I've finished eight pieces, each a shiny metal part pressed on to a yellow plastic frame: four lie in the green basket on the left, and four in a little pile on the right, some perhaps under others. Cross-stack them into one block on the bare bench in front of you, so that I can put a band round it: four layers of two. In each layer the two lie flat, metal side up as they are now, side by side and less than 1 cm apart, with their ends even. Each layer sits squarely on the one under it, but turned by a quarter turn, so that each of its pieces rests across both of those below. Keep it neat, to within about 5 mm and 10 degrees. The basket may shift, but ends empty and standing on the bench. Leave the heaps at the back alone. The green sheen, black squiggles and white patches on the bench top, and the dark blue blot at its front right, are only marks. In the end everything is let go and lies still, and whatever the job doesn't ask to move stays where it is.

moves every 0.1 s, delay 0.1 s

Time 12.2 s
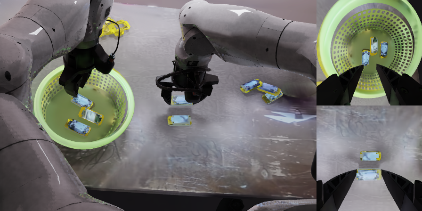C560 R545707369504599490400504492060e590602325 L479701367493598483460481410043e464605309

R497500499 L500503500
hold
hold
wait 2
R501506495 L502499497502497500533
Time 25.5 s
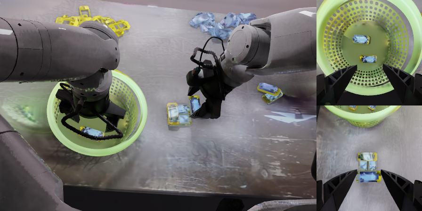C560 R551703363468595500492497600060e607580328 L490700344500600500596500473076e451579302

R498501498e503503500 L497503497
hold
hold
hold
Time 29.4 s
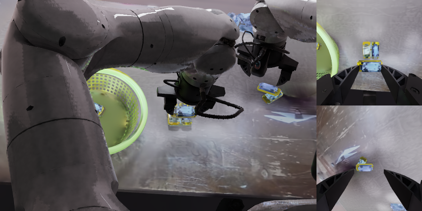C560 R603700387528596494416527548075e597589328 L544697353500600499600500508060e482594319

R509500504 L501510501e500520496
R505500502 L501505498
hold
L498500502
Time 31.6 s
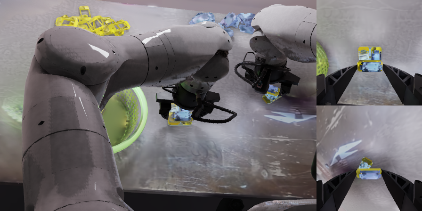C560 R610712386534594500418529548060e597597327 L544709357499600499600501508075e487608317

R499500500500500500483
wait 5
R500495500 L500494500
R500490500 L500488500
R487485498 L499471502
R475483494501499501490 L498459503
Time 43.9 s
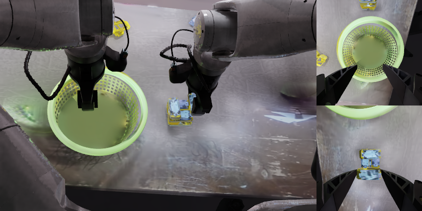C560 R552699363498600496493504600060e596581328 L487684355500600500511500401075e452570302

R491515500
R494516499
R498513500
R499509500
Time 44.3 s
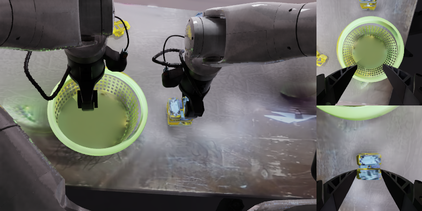C560 R549704363499600496493504600060e592585328 L487684355500600500511500401075e452570302

R500504501501499500517
R500501501500499500517
R501501499500499500514
hold
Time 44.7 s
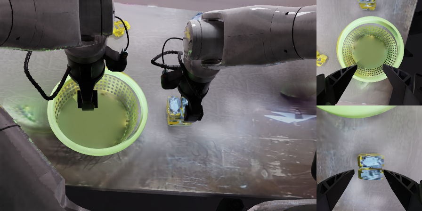C560 R548705363499600497493503600075e592587328 L487684355500600500511500401075e452570302

hold
hold
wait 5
R499500502
R497499504
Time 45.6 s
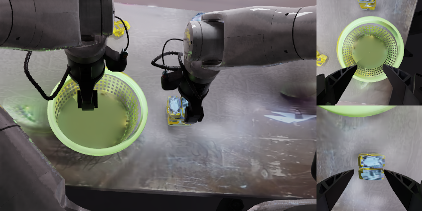C560 R549706363499600497492503600076e592587328 L487684355500600500511500401075e452570302

R494500503
R492502501
R492504499
R493504499
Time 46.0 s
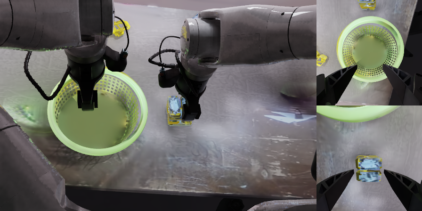C560 R547705364499600497492503600076e590588327 L487684355500600500511500401075e452570302

R494504498
R496503499
R498504499
R498506499
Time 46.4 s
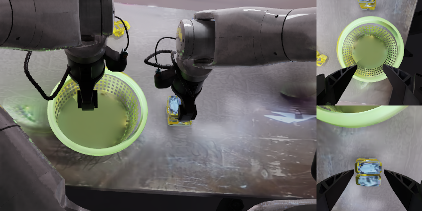C560 R545706364499600497492503600076e588589327 L487684355500600500511500401075e452570302

R498506498
R499504498
R500502499
hold
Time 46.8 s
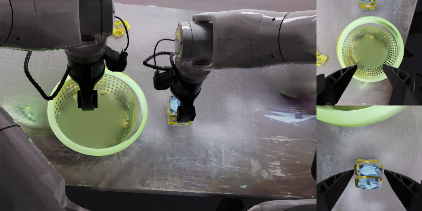C560 R544708364499600497492503600076e588591327 L487684355500600500511500401075e452570302

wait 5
R499500497
R500500495
R500500494
R500499495
R500498496
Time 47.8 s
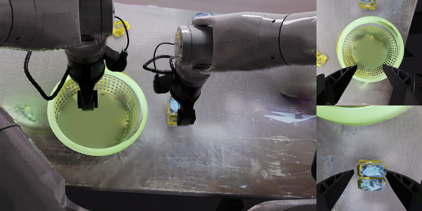C560 R545709362499600497492503600076e588591327 L487684355500600500511500401075e452570302

R500498497
R499498498
R499499497
R500499498
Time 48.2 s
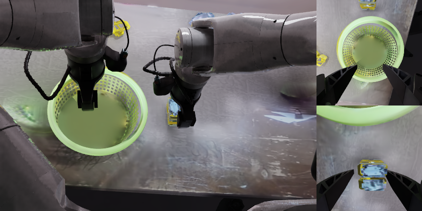C560 R545709361499600497492503600076e589590327 L487684355500600500511500401075e452570302

hold
R499498503
R499498505
R499499506
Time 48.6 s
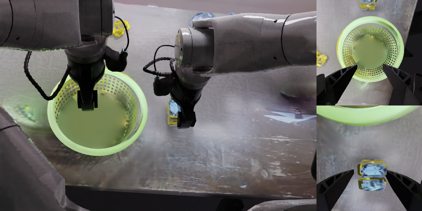C560 R545708361499600497492503600076e589590327 L487684355500600500511500401075e452570302

R500500503
hold
hold
hold
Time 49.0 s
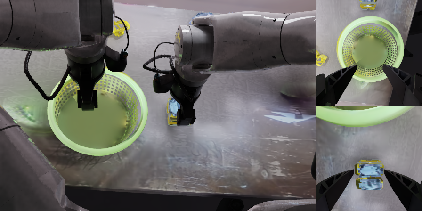C560 R544708362499600497492503600076e589590327 L487684355500600500511500401075e452570302

R500496500500500500510
R500493500500500500510
R500483501500500500506
R500475501
R505465502
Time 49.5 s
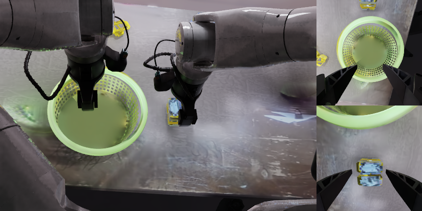C560 R545704362499600497491503600085e590586327 L487684355500600500511500401075e452570302

R511460501
R521464502502501500500
R527470501503501500500
R523481500
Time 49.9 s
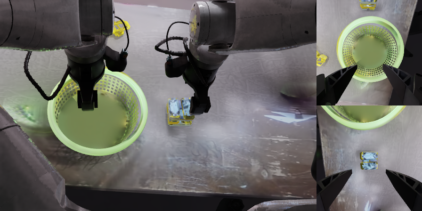C560 R550691363499600499492501600085e596575327 L487684355500600500511500401075e452570302

R515487501
R507495500
R503497500
hold
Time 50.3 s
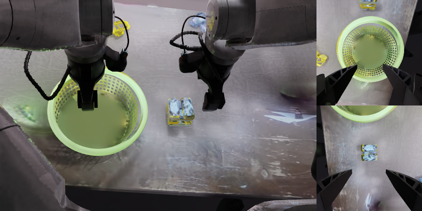C560 R556686363499600499492501600085e601570327 L487684355500600500511500401075e452570302

hold
hold
hold
hold
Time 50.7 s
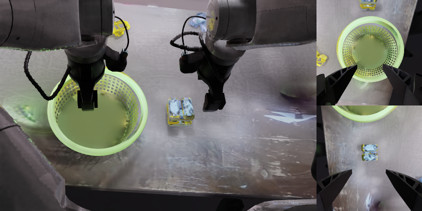C560 R556686363499600499492501600085e601569327 L487684355500600500511500401075e452570302

hold
hold
hold
hold
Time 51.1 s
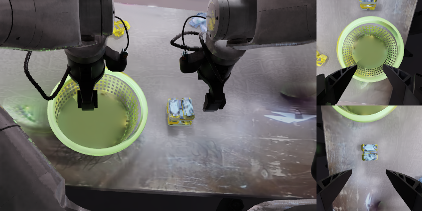C560 R556686363499600499492501600085e602569327 L487684355500600500511500401075e452570302

hold
hold
hold
hold
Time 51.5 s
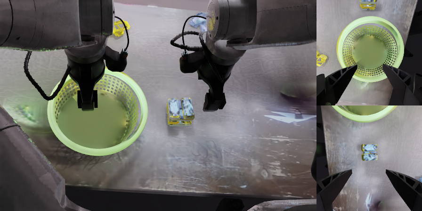C560 R556686363499600499492501600085e602569327 L487684355500600500511500401075e452570302

done
